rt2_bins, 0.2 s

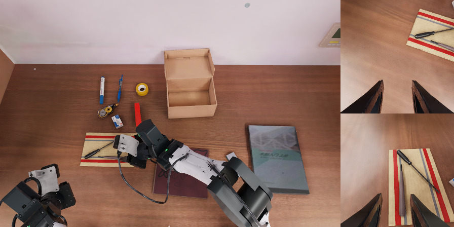R 291 207 96, 5 82 -57, 100 -6 0, 36. L 167 376 139, 54 20 -82, 36 -93 1, 36. Camera 28 17 921, 46 3 -89, 2 -100 -2

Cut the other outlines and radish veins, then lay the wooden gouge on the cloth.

0 123 116 135 128 128 128 157 128 128 127 128 128 128 157
